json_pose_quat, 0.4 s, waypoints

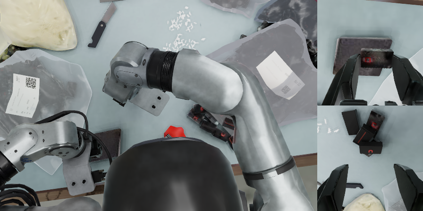R 268 71 83, 24 1 -97, -76 63 -19, 54. L 116 175 54, -18 -3 -98, -12 99 -1, 37. Camera 109 18 698, 16 -1 -99, -9 -100 0
{"right": {"position": [0.268, 0.071, 0.083], "rotation": [0.112, -0.429, 0.895, -0.051], "gripper": 0.054}, "left": {"position": [0.116, 0.175, 0.054], "rotation": [0.094, 0.060, -0.994, 0.011], "gripper": 0.037}}

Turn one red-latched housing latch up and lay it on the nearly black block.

{"right": {"position": [0.271, 0.072, 0.065], "gripper": 0.055}, "left": {"position": [0.115, 0.178, 0.044], "gripper": 0.025}}
